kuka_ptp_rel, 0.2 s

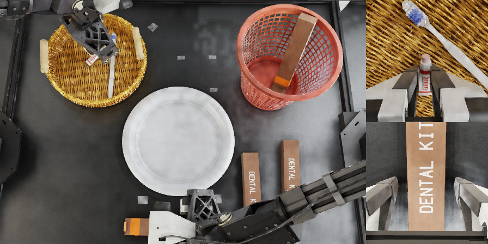R joints 23 26 15 -19 32 40, -164 -4 18, 2 37 -93, 100 -2 1, 57. L joints 44 15 27 1 48 -1, 253 205 28, 0 0 -100, -71 -70 0, 10. Camera -155 2 803, 28 -1 -96, 0 -100 1

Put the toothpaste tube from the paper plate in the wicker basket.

R: GRIP(57.8)
L: PTP_REL {A1 -0.04, A2 0.13, A3 0.10, A4 0.00, A5 -0.16, A6 -0.05}
L: GRIP(7.1)
